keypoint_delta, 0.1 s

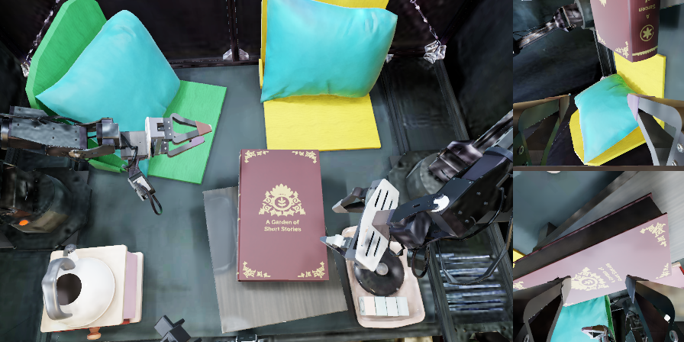R 141 606 147, -49 86 14, -45 -11 -88, 59. L -107 577 319, 93 30 19, -34 92 20, 60. Camera 793, 0 92 39, 100 0 0

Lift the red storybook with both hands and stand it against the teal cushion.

R488496465533511503523518497 L490525485493515489501506504
